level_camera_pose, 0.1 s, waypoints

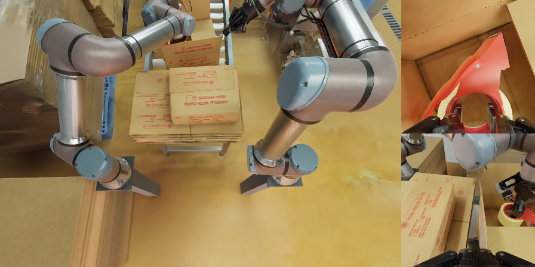R 110 653 725, -67 74 -10, -16 -2 99, 1. L -129 855 868, 2 100 2, 97 -2 -23, 36. Camera 1822, 0 93 36, 100 0 0
R528663431433574490484498599001 L468714467502600502597498477036

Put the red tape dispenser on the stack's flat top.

R528663431434574490484498599000 L467699467503600502597497477064
